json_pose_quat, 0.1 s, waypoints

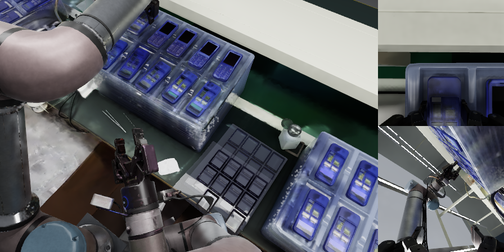R 281 266 301, 64 72 26, -35 58 -73, 77. L 701 574 197, 4 1 -100, 0 -100 -1, 54. Camera 149 2 834, 38 27 -88, 56 -83 0
{"right": {"position": [0.281, 0.266, 0.301], "rotation": [0.795, -0.459, 0.398, -0.007], "gripper": 0.077}, "left": {"position": [0.701, 0.574, 0.197], "rotation": [0.003, -1.000, -0.002, -0.020], "gripper": 0.054}}

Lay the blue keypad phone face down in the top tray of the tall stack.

{"right": {"position": [0.281, 0.265, 0.301], "rotation": [0.795, -0.458, 0.398, -0.007], "gripper": 0.076}, "left": {"position": [0.701, 0.574, 0.199], "rotation": [0.004, -1.000, -0.001, -0.021], "gripper": 0.057}}
